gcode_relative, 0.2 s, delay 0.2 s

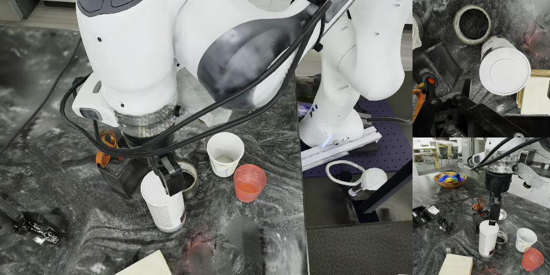R 491 312 231, 1 -1 -100, -46 89 -1, 88. Camera 426 573 722, -4 -55 -83, -100 7 0

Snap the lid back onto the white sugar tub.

G4 P0
